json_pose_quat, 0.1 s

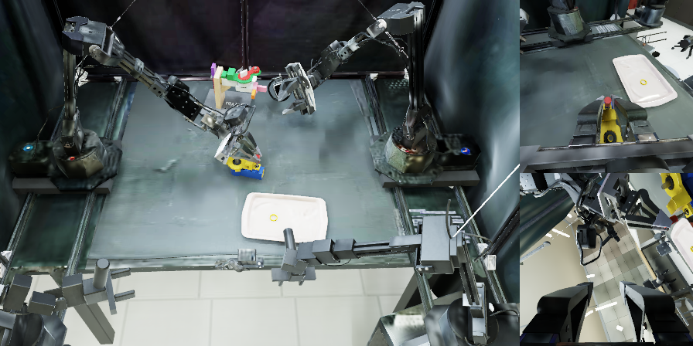R 58 -107 200, -79 62 6, -35 -36 -86, 31. L -24 -26 88, -29 -81 -51, -94 33 1, 12. Camera -883 -16 1017, 65 -2 -76, -2 -100 0
{"right": {"position": [0.058, -0.107, 0.200], "rotation": [0.550, -0.673, -0.130, 0.476], "gripper": 0.031}, "left": {"position": [-0.024, -0.026, 0.088], "rotation": [0.406, 0.504, -0.707, 0.284], "gripper": 0.012}}

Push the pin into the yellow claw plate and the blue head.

{"right": {"position": [0.058, -0.108, 0.200], "gripper": 0.032}, "left": {"position": [-0.025, -0.026, 0.084], "rotation": [0.405, 0.502, -0.708, 0.287], "gripper": 0.000}}
